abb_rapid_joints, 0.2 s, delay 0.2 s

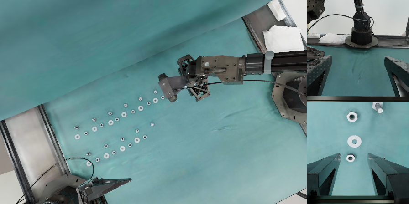R joints -31 22 11 -1 58 -31, 214 -110 47, 0 -1 -100, 100 1 0, 32. L joints 1 -57 69 -2 -15 1, 8 183 307, 3 -100 3, -100 -3 1, 62. Camera 136 75 760, 10 -5 -99, -42 -91 0
T_ROB_R: MoveAbsJ [-31.3,21.7,10.9,-0.6,57.9,-31.1], vmax, fine, tool0;
T_ROB_R: g_MoveTo 32.4;
T_ROB_L: MoveAbsJ [0.8,-56.7,69.4,-1.6,-14.6,1.2], vmax, fine, tool0;
T_ROB_L: g_MoveTo 62.4;

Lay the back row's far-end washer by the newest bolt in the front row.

T_ROB_R: MoveAbsJ [-31.2,24.8,12.2,-0.7,53.7,-30.8], vmax, fine, tool0;
T_ROB_R: g_MoveTo 33.4;
